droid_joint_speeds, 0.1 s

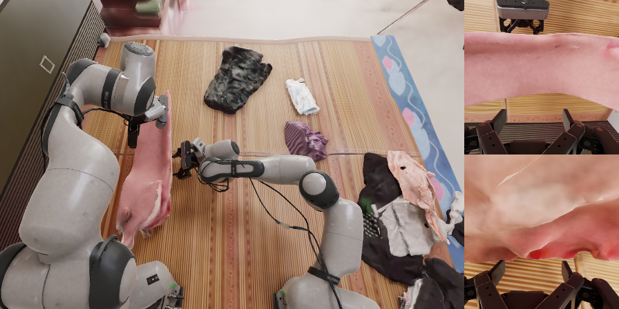R joints -12 81 63 -98 -14 169 -84, 511 303 78, -8 85 -51, 98 16 11, 89. L joints 28 -6 -28 -108 16 91 79, 478 363 403, -19 32 -93, -97 -17 14, 89. Camera 75 5 1134, 44 1 -90, 6 -100 2

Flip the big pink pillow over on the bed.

[0.19, 0.04, 0.01, 0.09, -0.01, 0.08, -0.03, 0.01, 0.07, -0.13, 0.10, -0.16, -0.01, 0.05, 0.12, 0.00]
